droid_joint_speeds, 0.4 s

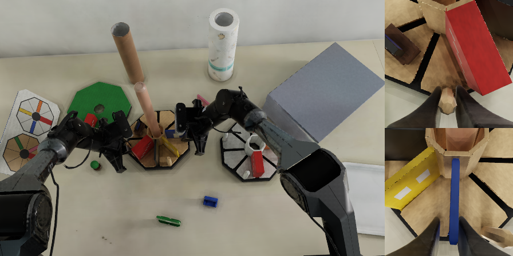R joints 31 133 -101 37 54 -81, 392 39 52, -2 52 -85, 100 0 -3, 17. L joints -2 110 -62 -35 43 93, 361 211 53, 14 -38 -92, -93 -37 1, 13. Camera 70 22 865, 39 0 -92, -5 -100 -2

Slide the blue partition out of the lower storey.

[-0.06, -0.05, 0.07, -0.09, 0.05, 0.01, 1.00, 0.00, -0.01, 0.01, -0.02, -0.02, 0.01, 1.00]
